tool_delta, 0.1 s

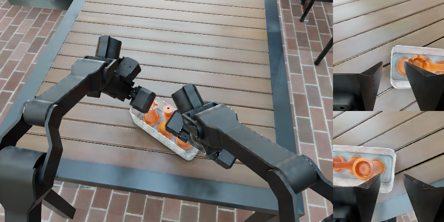R 93 641 324, 9 93 35, 83 12 -54, 40. L -93 635 478, 37 85 38, 81 -10 -57, 39. Camera 728, 0 83 55, 100 0 0

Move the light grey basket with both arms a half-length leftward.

R500500502497501505501 L498498503500499499501
